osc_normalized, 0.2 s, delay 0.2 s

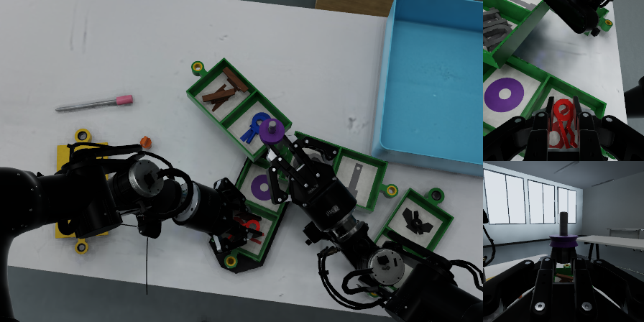R 431 -23 198, 66 72 19, 74 -67 0, 21. L 310 -9 47, -6 -71 -70, -97 -13 21, 26. Camera 174 -2 1019, 25 3 -97, 11 -99 0

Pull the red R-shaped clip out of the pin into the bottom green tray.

[0.000, 0.000, 0.000, 0.000, 0.000, 0.000, 1.00, -0.003, -0.004, -0.006, 0.000, -0.001, -0.008, 0.12]
